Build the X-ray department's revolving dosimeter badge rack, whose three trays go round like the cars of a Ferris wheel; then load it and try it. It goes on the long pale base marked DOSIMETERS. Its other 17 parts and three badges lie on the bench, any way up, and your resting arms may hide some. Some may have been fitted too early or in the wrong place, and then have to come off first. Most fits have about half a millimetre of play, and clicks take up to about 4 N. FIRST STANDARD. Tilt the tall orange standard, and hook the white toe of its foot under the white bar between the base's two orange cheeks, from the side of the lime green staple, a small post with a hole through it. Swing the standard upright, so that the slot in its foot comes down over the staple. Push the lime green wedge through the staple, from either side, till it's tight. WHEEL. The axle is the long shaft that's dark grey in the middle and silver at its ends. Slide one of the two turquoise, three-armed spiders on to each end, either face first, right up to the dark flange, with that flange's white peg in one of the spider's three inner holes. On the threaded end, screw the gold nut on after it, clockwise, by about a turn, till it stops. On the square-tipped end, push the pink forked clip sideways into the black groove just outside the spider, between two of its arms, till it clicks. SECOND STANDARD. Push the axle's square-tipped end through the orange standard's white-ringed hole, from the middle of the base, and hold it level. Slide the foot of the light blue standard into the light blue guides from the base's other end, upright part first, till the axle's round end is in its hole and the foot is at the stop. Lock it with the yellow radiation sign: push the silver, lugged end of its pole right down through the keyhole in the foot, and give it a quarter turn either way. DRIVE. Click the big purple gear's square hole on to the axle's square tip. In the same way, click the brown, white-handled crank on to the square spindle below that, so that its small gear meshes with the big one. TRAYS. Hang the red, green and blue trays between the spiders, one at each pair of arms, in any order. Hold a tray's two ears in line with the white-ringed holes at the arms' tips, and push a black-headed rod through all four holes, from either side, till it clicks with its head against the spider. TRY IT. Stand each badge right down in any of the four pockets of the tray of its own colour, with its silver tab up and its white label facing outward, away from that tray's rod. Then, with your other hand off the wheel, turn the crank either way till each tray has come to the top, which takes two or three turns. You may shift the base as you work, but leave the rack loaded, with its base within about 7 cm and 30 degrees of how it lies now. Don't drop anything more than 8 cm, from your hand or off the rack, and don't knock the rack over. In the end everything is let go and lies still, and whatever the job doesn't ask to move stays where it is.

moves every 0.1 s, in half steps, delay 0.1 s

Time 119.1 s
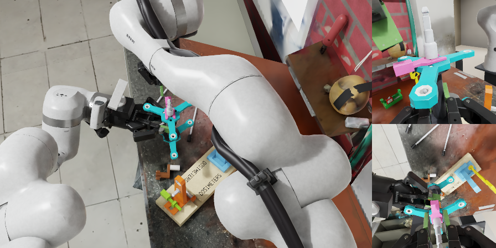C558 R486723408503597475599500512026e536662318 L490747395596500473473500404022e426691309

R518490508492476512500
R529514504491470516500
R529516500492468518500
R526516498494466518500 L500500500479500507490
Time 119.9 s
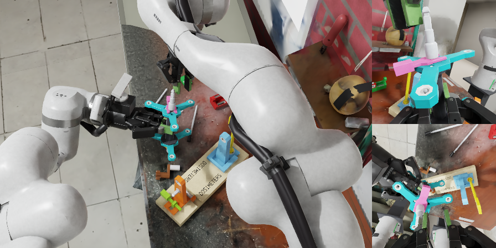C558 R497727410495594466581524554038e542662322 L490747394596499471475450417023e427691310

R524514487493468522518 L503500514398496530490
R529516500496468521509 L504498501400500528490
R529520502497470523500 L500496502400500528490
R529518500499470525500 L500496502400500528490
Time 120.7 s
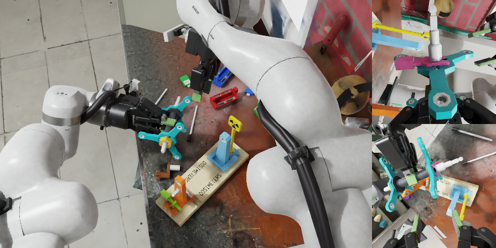C558 R509734408482588456537547580056e550661324 L490748395596500473514414549022e431690311

R529518500501470524500 L501498504400500528490
R527518500503472524500 L501498504402500528490
R527518500504474526500 L500498502400500528490
R527518500504474528500 L503498503421498521490
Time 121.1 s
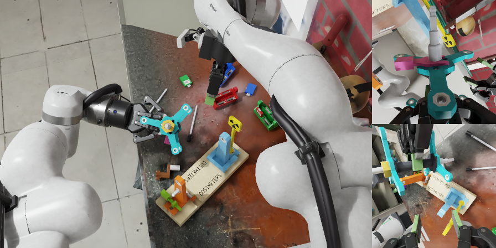C558 R514738408477585453510550586056e555661325 L490748395596500473526475593022e432690311

R529518500504472528500 L501496504444498516490
R529518502506472527500 L502496502471500508490
R527518500506474527500 L502498500492500502490
R527518500506474527500
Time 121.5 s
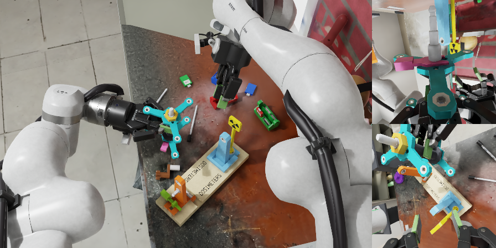C558 R520741408470582451483546587056e559662326 L490747395596500473527501596022e433689311

R529518502508474527500
R527518500510474527500
R527518500510476528500
R527518500510476528500
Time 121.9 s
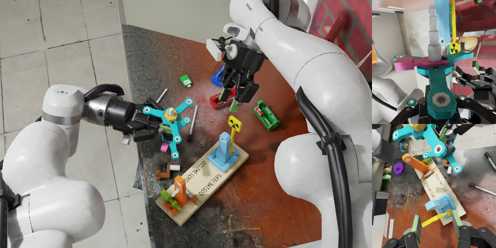C558 R526745408463578450458535584056e563662328 L490748395596500473527500596022e433689311

R529518500510478528500
R527518502512478528500
R523514501512480526500
R517510502508488517500
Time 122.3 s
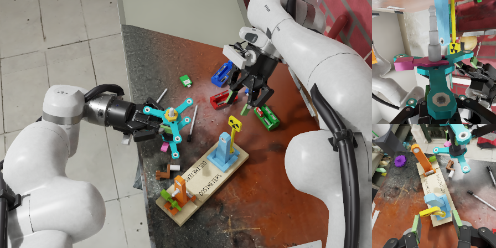C558 R532748408456574449440518578056e567663329 L490748395596500473527500596022e433689311

R511510502507490513500
R511508502507490513500
R513510501507490513500
R513510501505490513500
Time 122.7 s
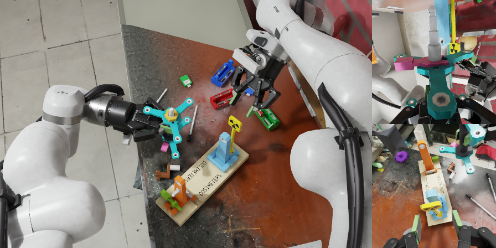C558 R535750408454573449433509574056e570664329 L490748395596500473527500596022e433689311

R506506501504494507500
R506504501504494507500
R509504502506492511500
R507504503504496509500
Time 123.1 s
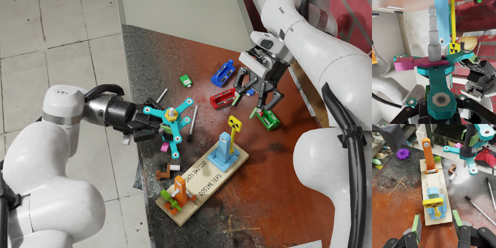C558 R536751407452571449428502570056e571665330 L490748395596500473527500596022e433689311

R504504501
R498500502
hold
hold
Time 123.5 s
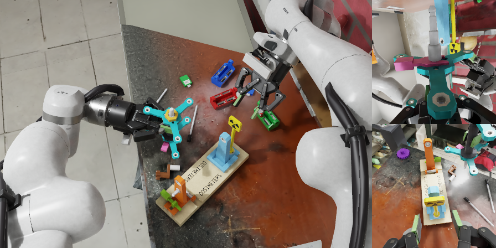C558 R537751408451570449428500570056e572665330 L490748395596500473527500596022e433689311

hold
R492510493
R487518486500498498500
R487518486
R490512490
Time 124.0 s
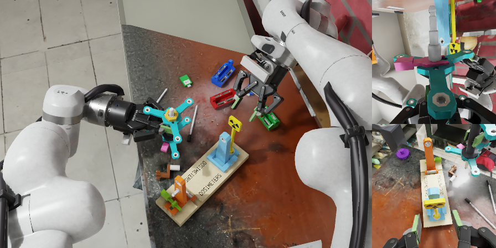C558 R534754406452571448428501569056e571664329 L490748395596500473527500596022e433689311

R494510489
R493512487
R490512490
R492510493
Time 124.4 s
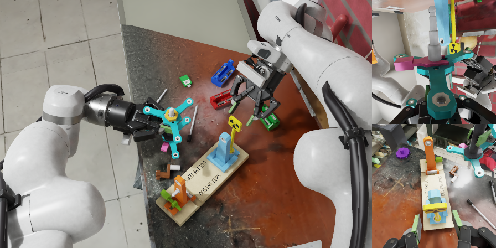C558 R533756404452571448428501569056e571663329 L490748395596500473527500596022e433689311

R492510492
R492510492
R495504495
hold
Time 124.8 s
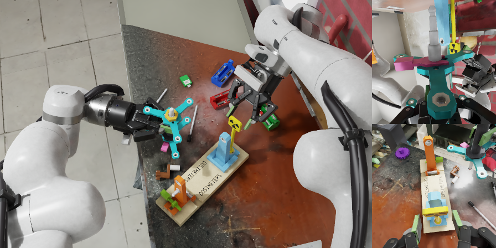C558 R532758403452571448428501569056e570663328 L490748395596500473527500596022e433689311

R500498500500500500460
R498498500500500500460
R500500500500500500460
R500500500500500500460
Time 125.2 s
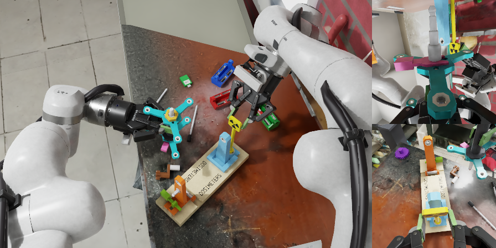C558 R532757403452571449428501569040e570663328 L490748395596500473527500596022e433689311

R500500500500500500460
R500500500500500500460
R500500500500500500460
hold
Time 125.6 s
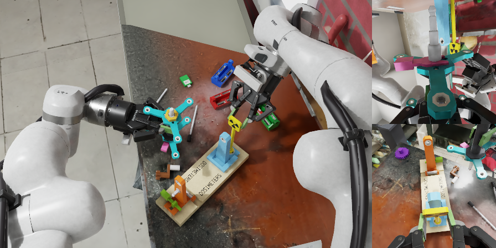C558 R532757403452571449428501569040e570662327 L490748395596500473527500596022e433689311

R500500500500508500490
R500500500500516500490
R502500498502528500490
R500500498502534500490
R500502498502536500490
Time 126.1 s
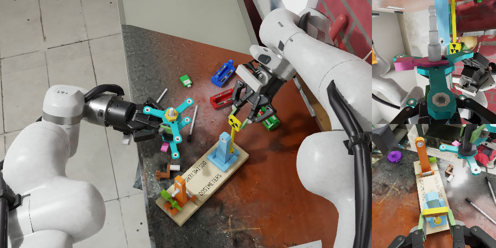C558 R532757403444571458441502581040e571658324 L490748395596500473527500596022e433689311

R500502498500536500490
R500502498500536500490
R499500496502536502490
R499500496502536500490
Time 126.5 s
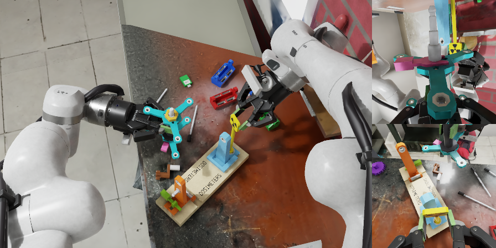C558 R532757403435571474464502593040e571651316 L490748395596500473527500596022e433689311

R497500497502536500490
R498502498502536500490
R498502498502536500490
R498500498502536500490
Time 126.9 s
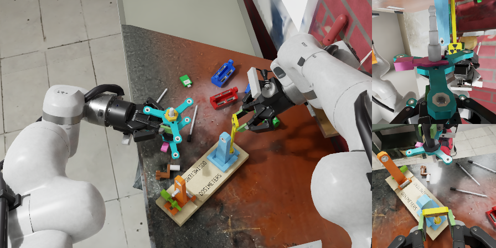C558 R532757402430571492490502599040e571646307 L490748395596500473527500596022e433689311

R498500498502536500490
R498500498502536500490
R498500498502536500490
R496500499502536500490
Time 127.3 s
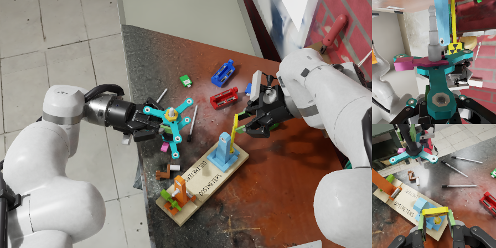C558 R533757402430571510516502599040e569641298 L490748395596500473527500596022e433689311

R496500499502536500490
R496500499502538500490
R498500498502536498490
R498500498502536498490
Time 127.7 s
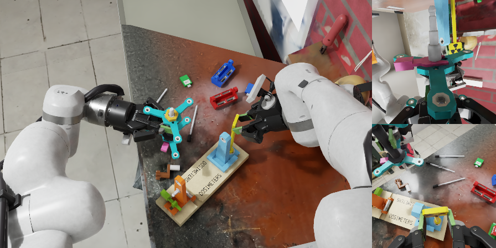C558 R532757402436571529542501591040e567639291 L490748395596500473527500596022e433689311

R498500500500536498490
R498500500502534500490
R498500498502532500490
R498500498502524500490
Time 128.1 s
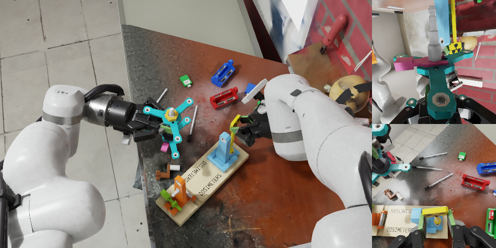C558 R532757402445571544564502577040e565637286 L490748395596500473527500596022e433689311

R498500500502518498490
R498500500500508498490
hold
hold
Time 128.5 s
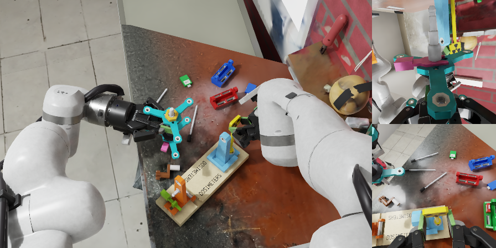C558 R532757402449572548569501572040e564637285 L490748395596500473527500596022e433689311

hold
hold
R502496500
R502490500
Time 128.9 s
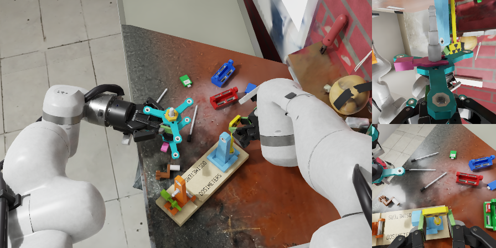C558 R532757402449572548569501572040e564637285 L490748395596500473527500596022e433689311

R500486500
R500484502
R498484502
R498488502
